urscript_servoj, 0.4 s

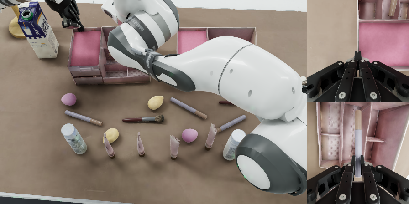R joints 39 52 5 -53 -13 120 -57, 641 147 107, 27 9 -96, 93 23 29, 13. L joints 7 29 -14 -87 -10 117 85, 702 345 114, 3 -26 -96, -99 -13 0, 3. Camera -5 -3 863, 50 8 -86, 9 -99 -4
servoj([0.6819, 0.9027, 0.0852, -0.9288, -0.2200, 2.0978, -0.9892]) # right
rq_move(218) # right
servoj([0.1293, 0.5026, -0.2480, -1.5215, -0.1665, 2.0504, 1.4878]) # left
rq_move(247) # left

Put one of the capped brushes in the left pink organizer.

servoj([0.6870, 0.9148, 0.0833, -0.9105, -0.2207, 2.0984, -0.9852]) # right
rq_move(255) # right
rq_move(255) # left
